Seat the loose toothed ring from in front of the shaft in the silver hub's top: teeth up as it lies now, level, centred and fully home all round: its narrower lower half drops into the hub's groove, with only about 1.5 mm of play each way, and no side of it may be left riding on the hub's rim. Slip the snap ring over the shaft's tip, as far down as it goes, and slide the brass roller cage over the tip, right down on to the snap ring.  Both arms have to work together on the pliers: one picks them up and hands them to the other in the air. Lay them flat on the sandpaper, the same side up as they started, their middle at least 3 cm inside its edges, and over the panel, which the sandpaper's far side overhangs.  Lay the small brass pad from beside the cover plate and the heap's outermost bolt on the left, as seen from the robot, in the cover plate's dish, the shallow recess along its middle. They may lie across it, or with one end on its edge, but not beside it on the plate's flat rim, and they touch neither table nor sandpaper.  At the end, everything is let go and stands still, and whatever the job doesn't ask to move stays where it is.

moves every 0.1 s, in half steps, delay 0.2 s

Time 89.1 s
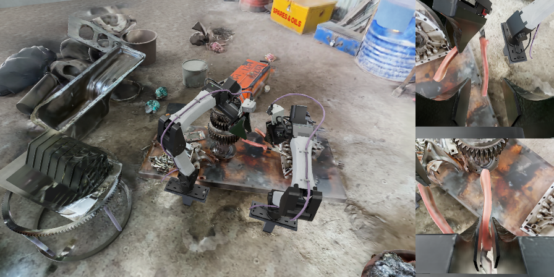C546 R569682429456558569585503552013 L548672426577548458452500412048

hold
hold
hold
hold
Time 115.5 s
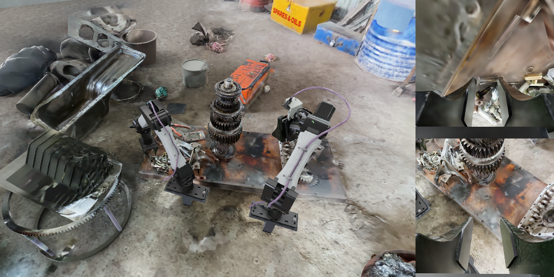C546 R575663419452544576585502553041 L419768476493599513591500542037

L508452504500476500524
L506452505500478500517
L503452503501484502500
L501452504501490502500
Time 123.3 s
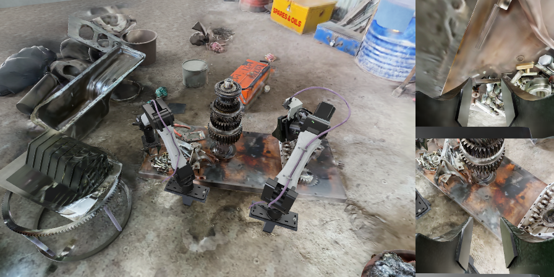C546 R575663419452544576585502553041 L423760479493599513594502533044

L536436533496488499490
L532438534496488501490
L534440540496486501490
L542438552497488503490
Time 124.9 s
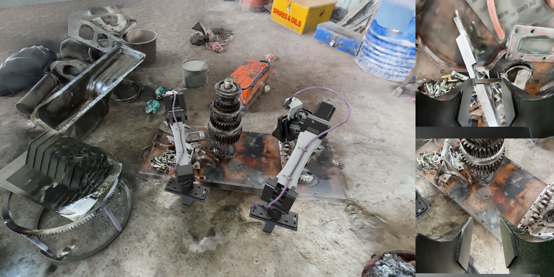C546 R575663419452544576585502553041 L456748511495599515594500535044

L540502527497490503490
L544506526497490503490
L543508528499488503490
L546512532499488504490
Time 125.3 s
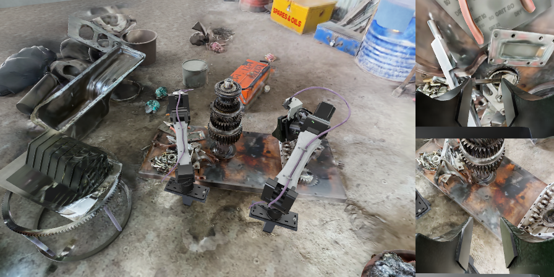C546 R575663419452544576585502553041 L466753516496599513593499536044

L537508524499488504490
L528512521499490504490
L512512519501490504490
L503512522504490505490
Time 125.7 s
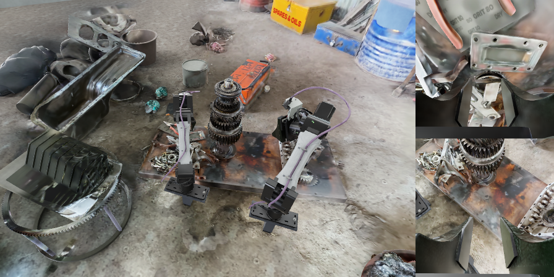C546 R575663419452544576585502553041 L474758518496599511593500537044

L499510523506492505490
L502506525506492505490
L502502525508494504490
L501502523506494505490
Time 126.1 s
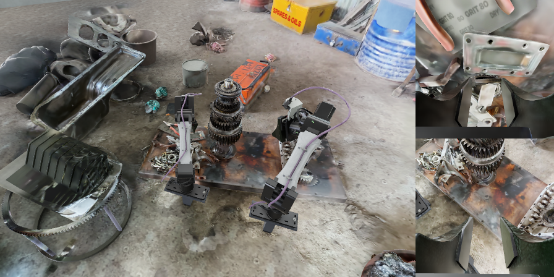C546 R575663419452544576585502553041 L475762518496599509592500539044

L499502523506494505490
L500502521506494505490
L498502521506494505490
L497494522506494506490
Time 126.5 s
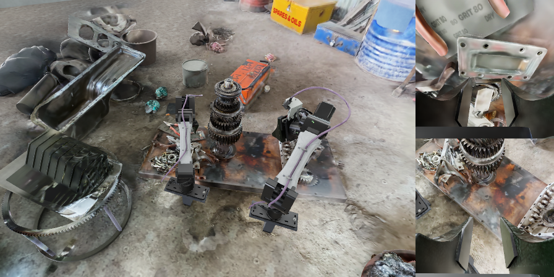C546 R575663419452544576585502553041 L477765518496599509592500540044

L494490521506494505490
L493488519504496505490
L491488518504496505490
L491486518506496505490
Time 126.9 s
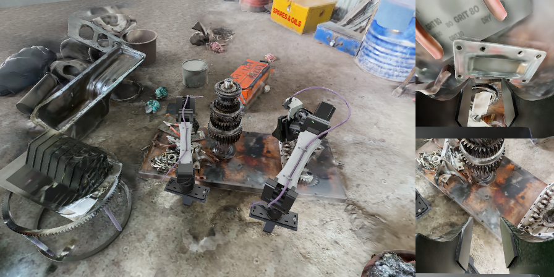C546 R575663419452544576585502553041 L477766519496599510592500540044

L492484519506496505490
L493484517506496505490
L494486513503496503490
L497494503
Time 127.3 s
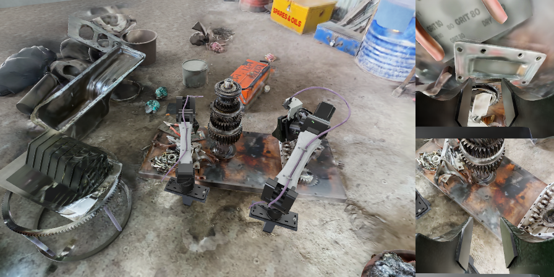C546 R575663419452544576585502553041 L477765521494599513591500541044

hold
L501500496
L500502494
L500502494
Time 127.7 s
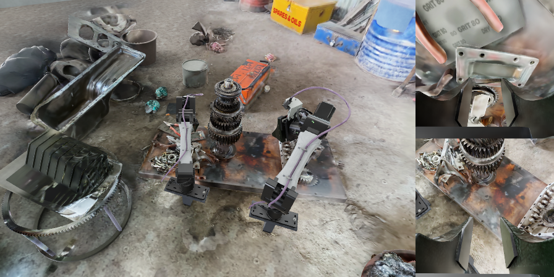C546 R575663419452544576585502553041 L476764522493599514591501542044

L499502492
L499502492
L500502494
L500502494
L501502496
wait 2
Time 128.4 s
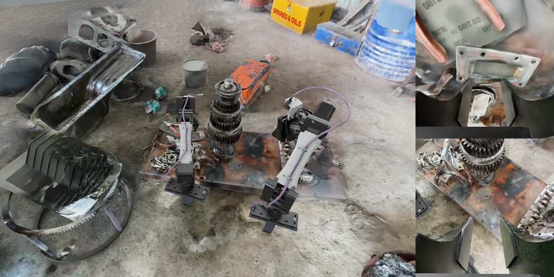C546 R575663419452544576585502553041 L476764522493599513591501542044

hold
L498510501
L496516501
L497522503
L495518506
L497516509
L495514512506502500490
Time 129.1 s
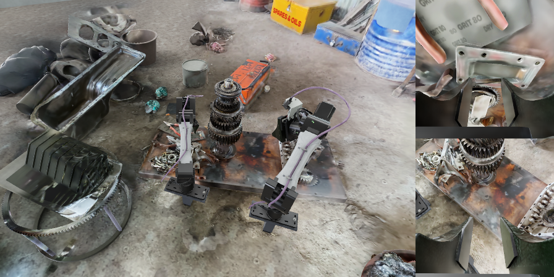C546 R575663419452544576585502553041 L476767520493599510591502542044

L498516513506502500490
L496514514506502500490
L497514511506500500490
L496510514506500500490
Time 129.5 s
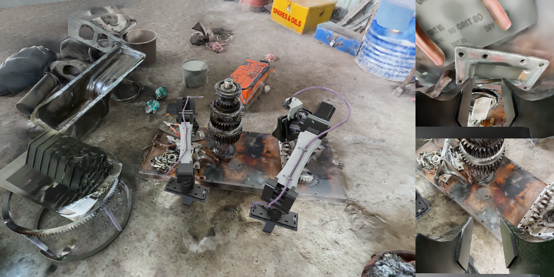C546 R575663419452544576585502553041 L476768520493599509591503542044

L498506513508502499490
L498506513506502500490
L498506513506502500490
L498506507
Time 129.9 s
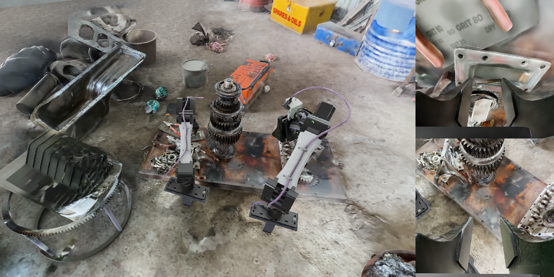C546 R575663419452544576585502553041 L476769520493599510591502542044

L497506505
L500506500
L501504496
L500504494
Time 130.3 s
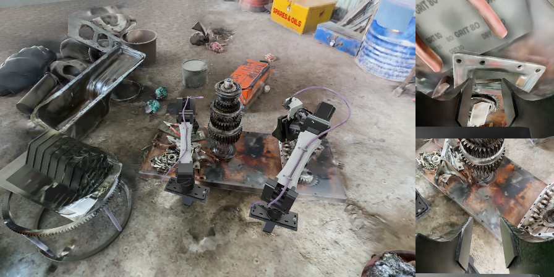C546 R575663419452544576585502553041 L476769522493599513591501542044

L500504494
L499502496
hold
hold
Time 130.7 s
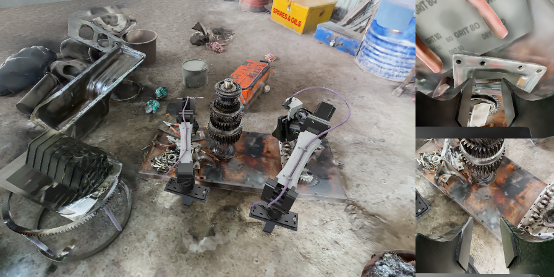C546 R575663419452544576585502553041 L476770522493599512591501541044

hold
L501500497500500500514
L501500497500500500509
L502500499500500500506
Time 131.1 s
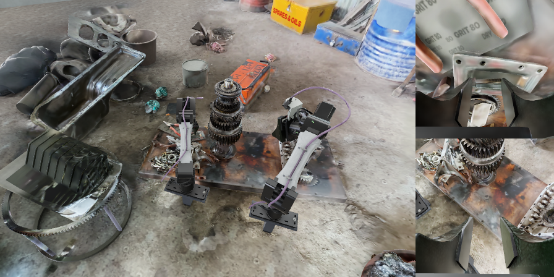C546 R575663419452544576585502553041 L476770522493599512591502541045

L499496503
L499496503
L499496503
L501496502
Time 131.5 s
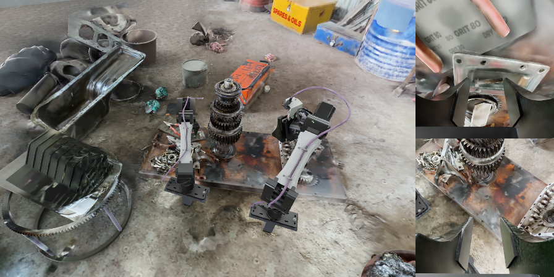C546 R575663419452544576585502553041 L476770521493599511591502541052

L501464502
L501432502
L507408510504508501500
L514386519509516501500
L524386534518528503500
L535398543522540503500
L544422545524548503500
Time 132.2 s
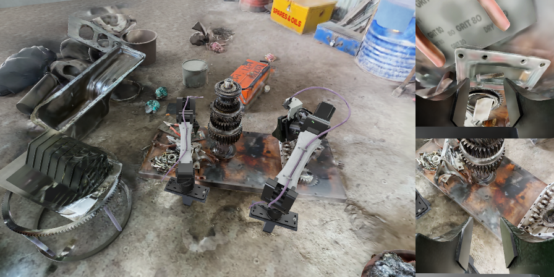C546 R575663419452544576585502553041 L477764522493599512594502534052

L546440546526552502500
L544448553529554499506
L543448558531554499506
L547448556532554496507
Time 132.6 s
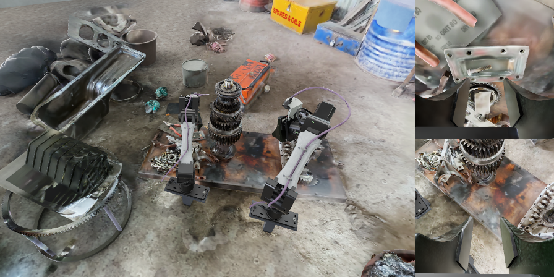C546 R575663419452544576585502553041 L482763525495598519599503511055

L552448557532556494500
L554446556531556492505
L555442560532556490500
L557440560532556488505
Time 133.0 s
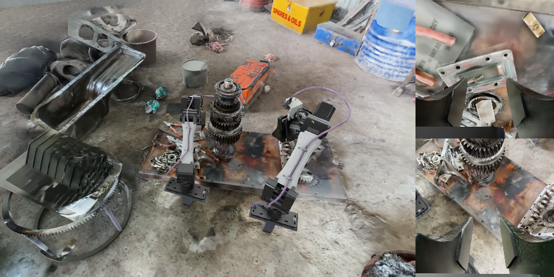C546 R575663419452544576585502553041 L487763530502596527599502486062

L559438559534558487500
L561438558533558485500
L561438560532558483500
L564438562532558481500
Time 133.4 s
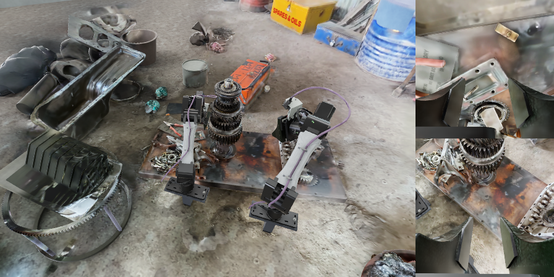C546 R575663419452544576585502553041 L493762534513594532592500462066

L562440564532556481500
L554448556527544485500
L547474544521534487500
L539496530515526487500
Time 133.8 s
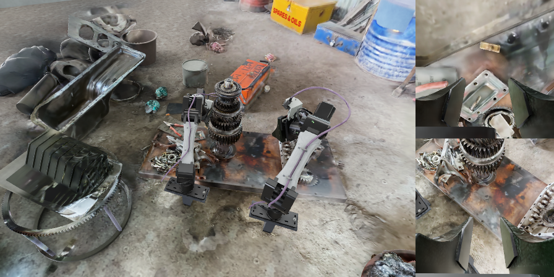C546 R575663419452544576585502553041 L497757540525590537583500444066

L535506525511522488500
L531504526512520490500
L530498528512518490500
L529492533513516489500
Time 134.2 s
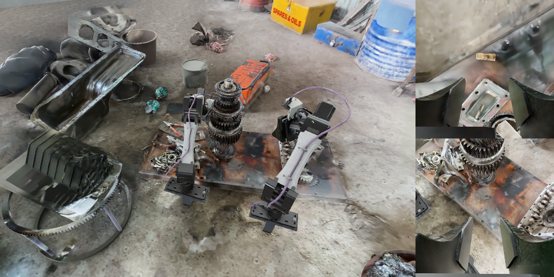C546 R575663419452544576585502553041 L500760541530589535577499436066

L530490536515516489500
L529486533515512489500
L526484529513510489500
L524480528512508490500
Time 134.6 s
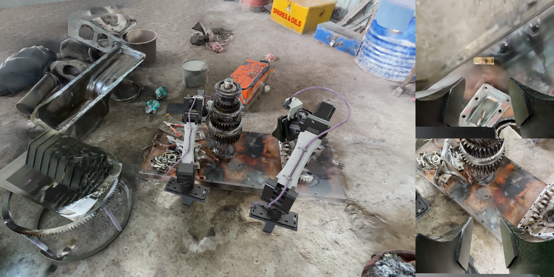C546 R575663419452544576585502553041 L501762542533588534574499433066

L522480524510506493500
L522480524510506493500
L520480523510506493500
L519482521508504493500
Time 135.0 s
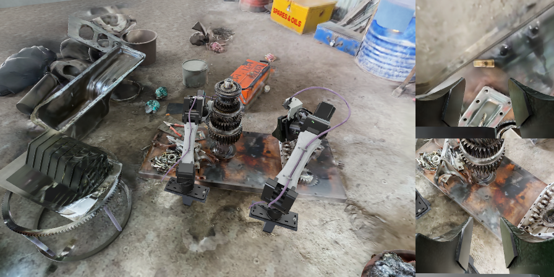C546 R575663419452544576585502553041 L501762542534587535573499432066

L515488514506504494500
L509494508
hold
hold
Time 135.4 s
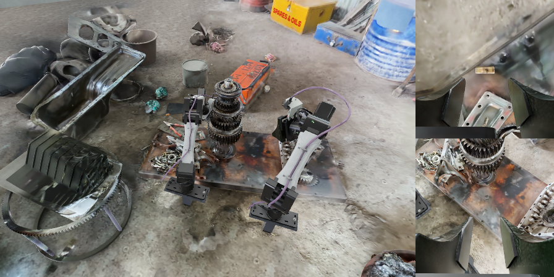C546 R575663419452544576585502553041 L504760545538585538571500430066

hold
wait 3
L497520503501498502500
L496538508501496502500
L495540506
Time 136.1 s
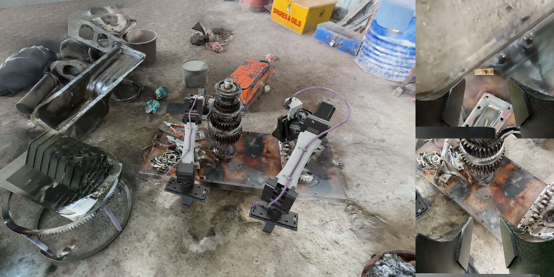C546 R575663419452544576585502553041 L504760545538584538571499430066

L495542504
L495532504
L495526506
L495520504
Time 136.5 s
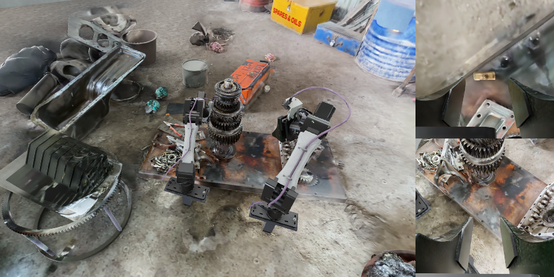C546 R575663419452544576585502553041 L504767546538584538571499430066

L494520500
L493520498
L495522497
L494528495
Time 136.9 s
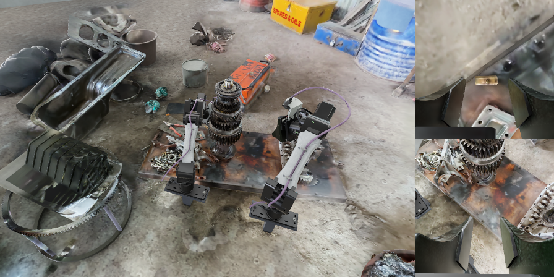C546 R575663419452544576585502553041 L504769547538584539571500430066

L494530494496496501500
L493524492496496501500
L494516494496496501500
L494508494
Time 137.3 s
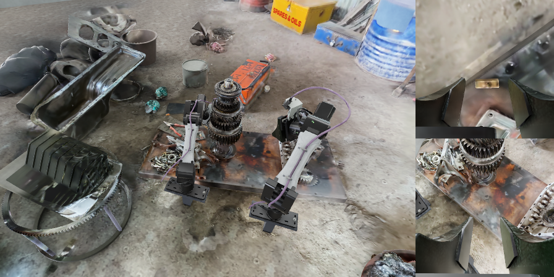C546 R575663419452544576585502553041 L504772547538584539571500430066

L494508494
L494508494
L494508494
L494508494
L494508494
L494508494
L494508494
L496508493
L496508493
L496506495
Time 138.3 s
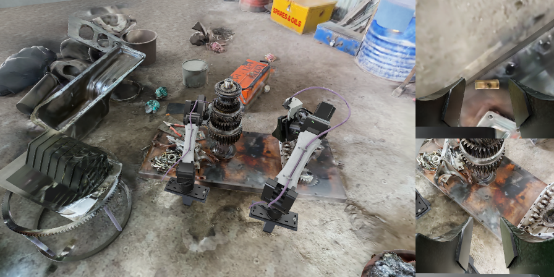C546 R575663419452544576585502553041 L504773546538584538572499430066

hold
hold
hold
L495502497501498502490
L492500496501500502490
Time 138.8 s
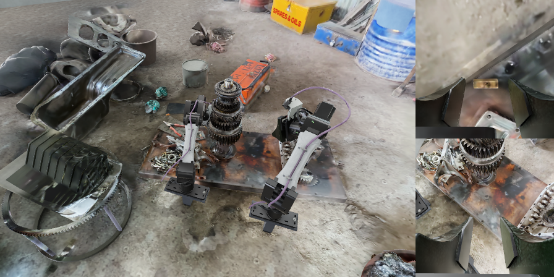C546 R575663419452544576585502553041 L504773546538584538572499431066

L494502494501500502462
L495502491499500503468
L495504485494500502480
L497504478490502501489
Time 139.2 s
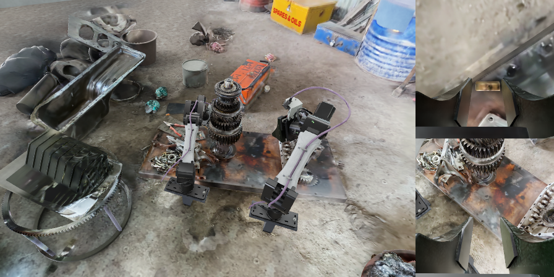C546 R575663419452544576585502553041 L504772548538583542573502431036

L497504478490502501489
L497504478490502501489
L496502482492500502490
L496502482492500502490
L496504482492500501490
L497502484494500500490
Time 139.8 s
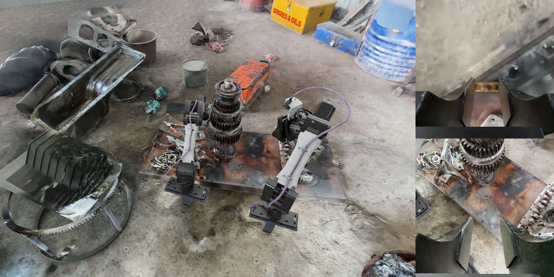C546 R575663419452544576585502553041 L504772548538583542573502431036

L498502486494500500490
L498502486494500502490
L498504488494500500490
L499504490
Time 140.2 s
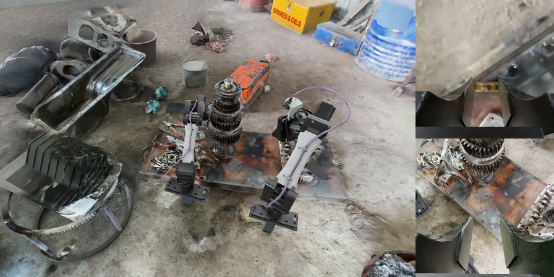C546 R575663419452544576585502553041 L504772547538583541572501431036

L500504494
L499504496
hold
hold
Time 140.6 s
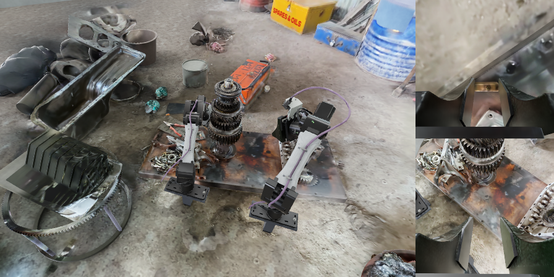C546 R575663419452544576585502553041 L504772546537584540572501431036

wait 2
L499502498498500501514
L499502498498500501514
L500502500500500500512
L496504508
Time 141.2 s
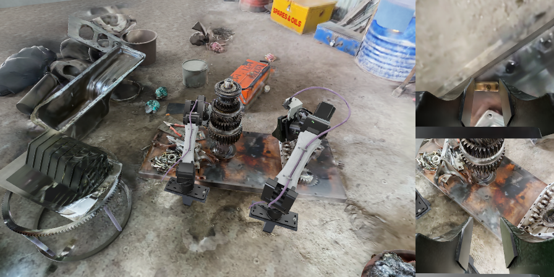C546 R575663419452544576585502553041 L504772545539584538571499430048

L497502509
L495502510
L495502510
L492504507
L488504502
L484506497
L484506497
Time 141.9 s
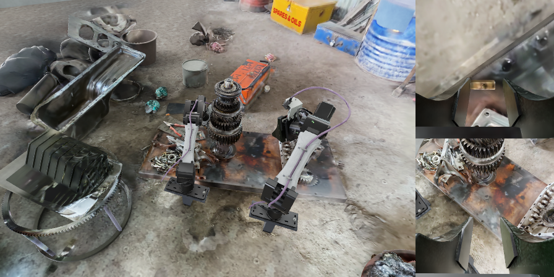C546 R575663419452544576585502553041 L504772544539584538571499430049

L485506500
L489506504
L489506506
L489506506
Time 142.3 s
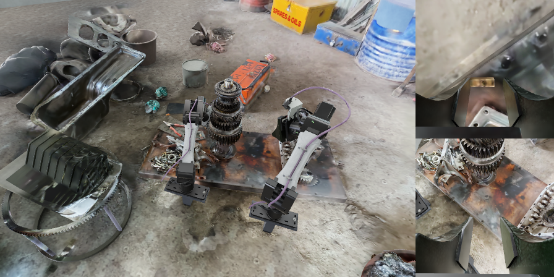C546 R575663419452544576585502553041 L504772544539584538571499430049

L489506506
L489506506
L489504506
L489504506
L489506506
L489506506
L489504506
L489506506
L489504506
L489504506501498502475
L489504506501498502475
L495504504501498502484
L501504504502500499489
